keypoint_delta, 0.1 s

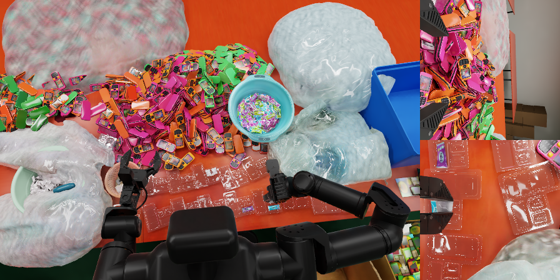R 259 1212 238, 0 100 0, 99 0 14, 20. L -301 1048 422, 5 26 96, 100 1 -5, 108. Camera 1261, -2 92 40, 100 2 0

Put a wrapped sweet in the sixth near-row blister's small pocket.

R499501501520500504479500498
